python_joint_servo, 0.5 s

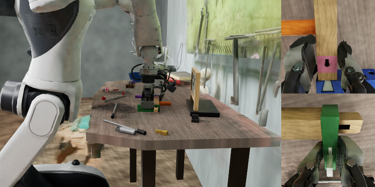R joints 21 -90 -57 -89 103 37 6, 356 -58 22, -1 0 -100, -17 -98 1, 20. L joints -16 -93 79 -71 8 -27 25, 414 54 22, -10 -49 -87, -98 19 0, 29. Camera 214 -1083 336, 10 97 -24, 99 -11 0
right.servo_j([0.365, -1.573, -1.002, -1.554, 1.790, 0.637, 0.112])
right.gripper.move(0.020)
left.servo_j([-0.281, -1.621, 1.376, -1.236, 0.144, -0.470, 0.428])
left.gripper.move(0.029)

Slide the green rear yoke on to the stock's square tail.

right.servo_j([0.370, -1.575, -1.001, -1.551, 1.789, 0.642, 0.124])
right.gripper.move(0.035)
left.servo_j([-0.380, -1.571, 1.397, -1.319, 0.190, -0.488, 0.471])
left.gripper.move(0.039)
